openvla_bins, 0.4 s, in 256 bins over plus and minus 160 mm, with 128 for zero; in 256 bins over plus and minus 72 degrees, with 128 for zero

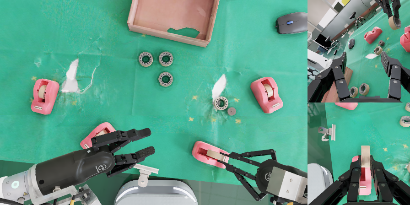R 173 139 579, -74 -21 64, 34 -94 9, 15. L -11 88 524, 94 -30 17, 12 74 66, 60. Camera 709, -1 -5 -100

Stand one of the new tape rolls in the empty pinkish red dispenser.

131 135 146 132 131 127 0 48 133 129 74 140 100 166
